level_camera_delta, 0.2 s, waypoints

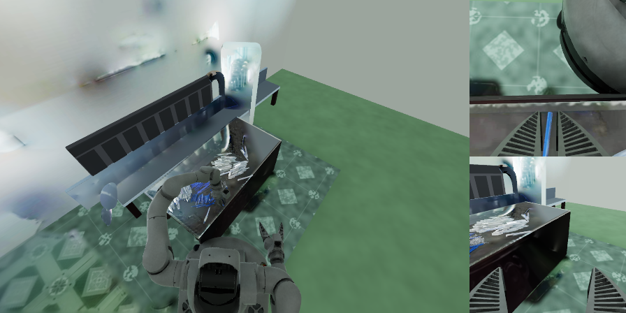R 242 1151 443, 4 38 93, 100 -1 -4, 119. L -56 1299 644, 17 98 -14, -61 0 -79, 21. Camera 1316, 2 76 64, 100 -2 0

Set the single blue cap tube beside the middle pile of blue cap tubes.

L500500500500500500479
